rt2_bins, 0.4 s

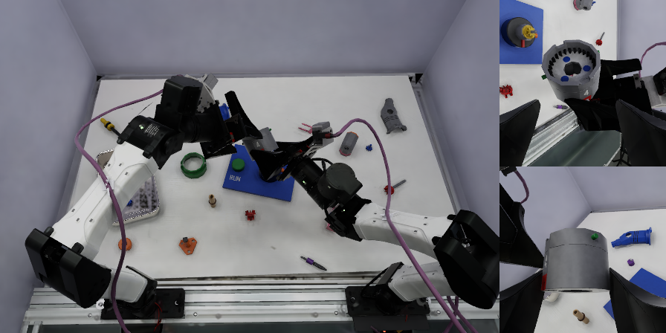R 301 -2 257, 76 63 14, 61 -62 -49, 68. L 296 52 299, 47 -67 -57, -6 -67 74, 85. Camera -155 47 969, 50 -1 -87, -1 -100 1

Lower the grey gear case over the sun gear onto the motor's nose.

0 128 129 128 127 128 128 175 128 128 128 128 128 128 0
